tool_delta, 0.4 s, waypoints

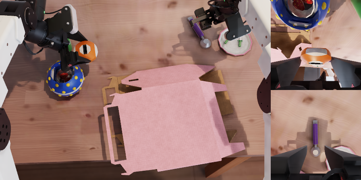R 214 789 556, -14 94 31, 91 0 41, 39. L -134 746 428, 62 77 11, -20 1 98, 64. Camera 885, 0 92 39, 100 0 0

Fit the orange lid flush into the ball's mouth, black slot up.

R500500500500500500501 L535483481506498507489
